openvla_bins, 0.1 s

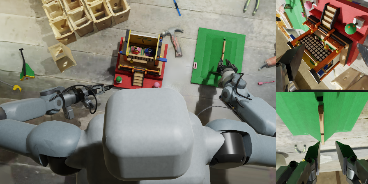R 417 -157 1440, 8 -56 83, -99 -16 -1, 25. L -143 -31 1396, 75 -27 60, -64 -7 77, 79. Camera 1544, 0 -17 -99

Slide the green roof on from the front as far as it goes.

129 124 133 129 130 129 60 118 130 121 122 140 129 201
